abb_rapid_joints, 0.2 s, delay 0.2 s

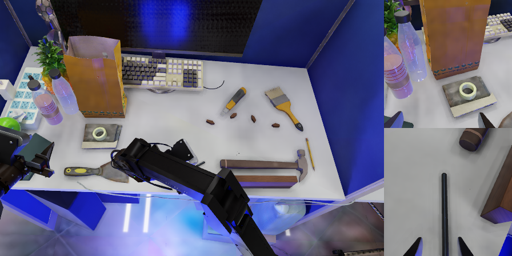R joints 52 132 108 -87 40 124, 315 -73 62, 33 -61 -72, -89 -45 -2, 30. L joints 16 57 35 -2 33 14, 335 299 201, 88 -33 -34, -35 -94 0, 62. Camera 0 -5 846, 50 -12 -86, -7 -99 10
T_ROB_R: MoveAbsJ [51.6,132.1,107.7,-86.6,39.9,123.8], vmax, fine, tool0;
T_ROB_R: g_MoveTo 29.5;
T_ROB_L: MoveAbsJ [16.0,56.8,35.3,-1.8,33.2,14.5], vmax, fine, tool0;
T_ROB_L: g_MoveTo 61.5;

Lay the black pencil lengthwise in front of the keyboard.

T_ROB_R: MoveAbsJ [50.7,131.9,103.6,-83.2,40.9,122.3], vmax, fine, tool0;
T_ROB_R: g_MoveTo 28.3;
T_ROB_L: g_MoveTo 61.0;
